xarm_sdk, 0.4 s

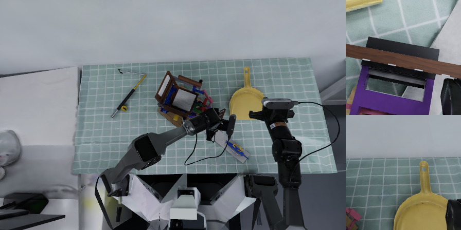R 289 -300 301, 87 1 -50, 1 -100 0, 0. L 248 -135 84, 11 -17 -98, -95 27 -15, 0. Camera 0 -11 1062, 30 6 -95, 1 -100 -6
right.set_servo_cartesian([288.8, -300.5, 301.0, -179.7, -60.2, 0.1])
right.set_gripper_position(0)
left.set_servo_cartesian([247.6, -135.1, 84.4, -171.1, -7.4, -106.7])
left.set_gripper_position(0)

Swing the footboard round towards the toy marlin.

right.set_servo_cartesian([288.8, -300.5, 301.1, -179.7, -60.2, 0.2])
left.set_servo_cartesian([250.0, -143.9, 99.8, -169.4, -10.1, -106.9])
